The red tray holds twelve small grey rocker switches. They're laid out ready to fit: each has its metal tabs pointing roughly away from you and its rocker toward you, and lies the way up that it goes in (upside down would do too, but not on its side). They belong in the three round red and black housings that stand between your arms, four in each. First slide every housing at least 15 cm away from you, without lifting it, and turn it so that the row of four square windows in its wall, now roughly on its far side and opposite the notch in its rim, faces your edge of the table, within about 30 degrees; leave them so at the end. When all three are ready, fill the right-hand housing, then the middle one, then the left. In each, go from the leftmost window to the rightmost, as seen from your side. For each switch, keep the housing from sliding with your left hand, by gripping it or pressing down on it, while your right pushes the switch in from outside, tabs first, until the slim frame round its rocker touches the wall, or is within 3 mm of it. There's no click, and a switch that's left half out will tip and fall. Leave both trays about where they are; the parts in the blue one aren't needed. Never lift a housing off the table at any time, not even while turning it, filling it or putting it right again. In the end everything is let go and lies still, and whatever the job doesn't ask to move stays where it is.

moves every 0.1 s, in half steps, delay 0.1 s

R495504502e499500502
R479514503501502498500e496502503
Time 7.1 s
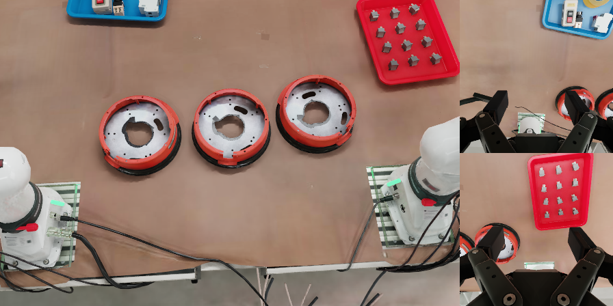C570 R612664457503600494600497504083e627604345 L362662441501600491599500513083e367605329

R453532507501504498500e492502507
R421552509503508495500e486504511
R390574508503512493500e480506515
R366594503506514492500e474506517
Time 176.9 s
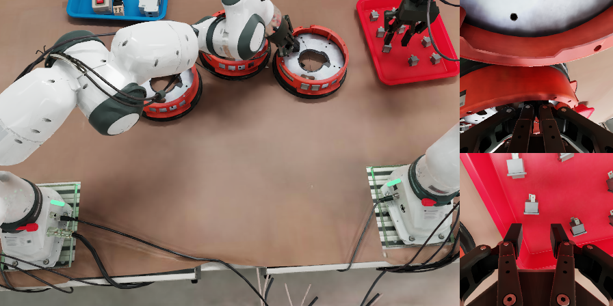C570 R628755436500599486599498489038e624608355 L553760435554583516506477597000e435666348

R488494501 L451590464488504516500
R491494500 L451590464488504516500
R496496498 L451590464488504516500
R499496497 L451590464488504516500
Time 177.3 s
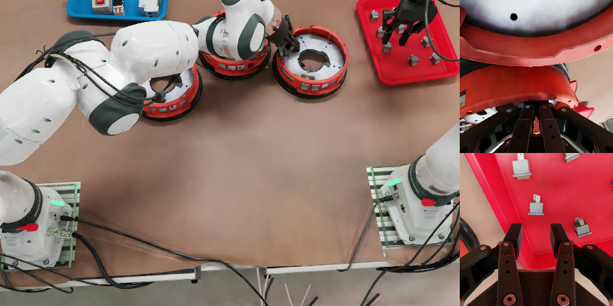C570 R626755436499599487599500488038e624608355 L553760435554583516506477597000e435666348

R502496496 L451590464488504516500
R502496496 L451590464488504516500
R500496496 L451590464488504516500
R498496495 L451590464488504516500
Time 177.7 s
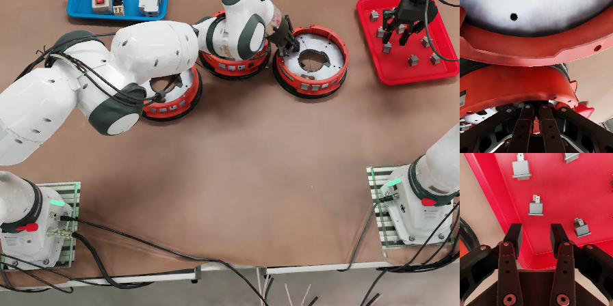C570 R627755436499599487599500488038e624608355 L553760435554583516506477597000e435666348

R498498495 L451590464488504516500
R498498495 L451590464488504516500
R499500493 L451590464488504516500
R500500496 L451590464488504516500
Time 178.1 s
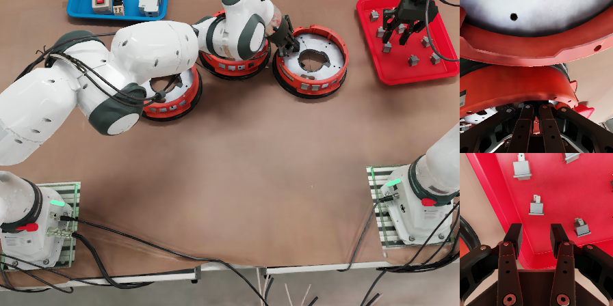C570 R627754436498599487599500488038e624608355 L553760435554583516506477597000e435666348

L451590464488504516500
L451590464488504516500
L451590464488504516500
L451590464488504516500
R500514500 L451590464488504516500
R500530500 L451590464488504516500
R500542500 L451590464488504516500
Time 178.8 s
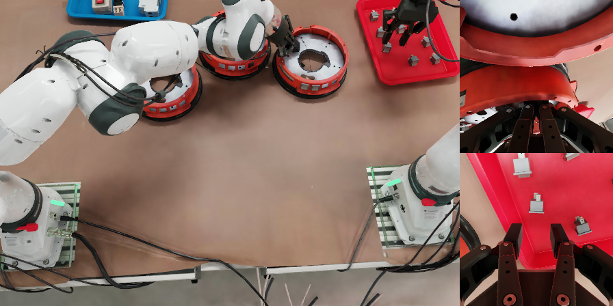C570 R627755435498599487599501488038e625608355 L553760435554583516506477597000e435666348

R502550501 L451590464488504516500
R503548504 L451590464488504516500
R504548506 L451590464488504516500
R503544508 L451590464488504516500
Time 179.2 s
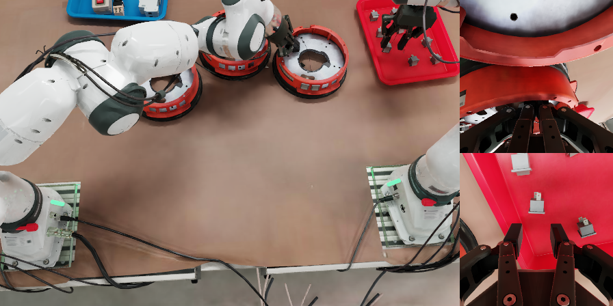C570 R626758434497599488599501488038e624608356 L553760435554583516506477597000e435666348

R502542510 L451590464488504516500
R502540510 L451590464488504516500
R502538510 L451590464488504516500
R502536510 L451590464488504516500
